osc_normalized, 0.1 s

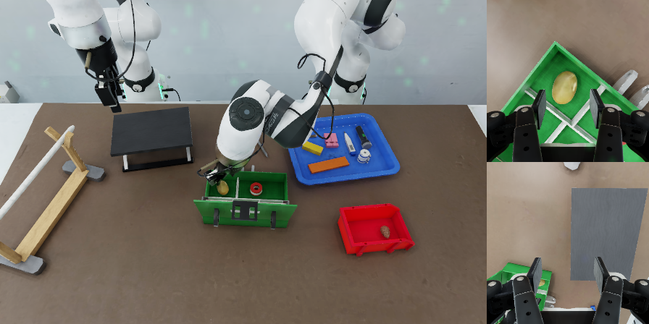R 437 -322 299, 2 2 -100, -99 -17 -3, 60. L 512 -66 73, -21 -16 -96, -58 82 -1, 49. Camera 1034 -25 847, -60 1 -80, 1 100 1

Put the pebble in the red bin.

[0.000, 0.000, 0.000, 0.000, 0.000, 0.000, -0.38, 0.001, 0.004, 0.002, 0.000, 0.000, 0.000, -0.14]
